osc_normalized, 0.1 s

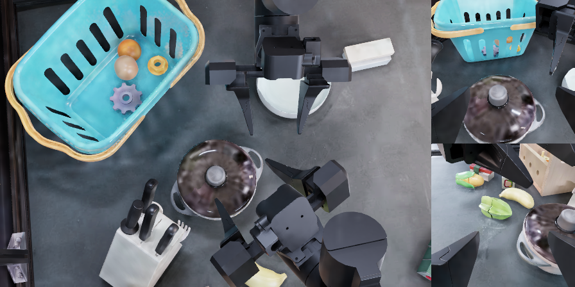R 26 -131 122, 13 88 -46, 99 -15 0, 61. L 82 -53 146, 42 -79 -46, -88 -47 1, 78. Camera 142 27 764, -5 -22 -97, -98 18 1

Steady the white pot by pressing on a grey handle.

[-0.064, -0.039, 0.079, 0.002, 0.003, 0.034, -0.99, -0.058, 0.048, 0.074, 0.001, 0.001, -0.032, -1.00]
